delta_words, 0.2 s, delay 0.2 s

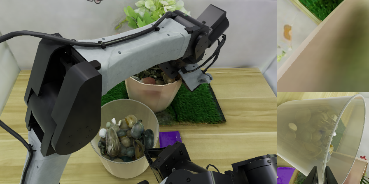R 39 408 140, -55 60 58, -41 -80 43, 10. L 113 400 431, -3 77 64, -72 43 -54, 50. Camera 557, 3 79 61, 100 -3 0

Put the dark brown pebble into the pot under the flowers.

R right 0 tipaway 0 close 4 L left 1 down 17 away 2 tipnear 1 close 5
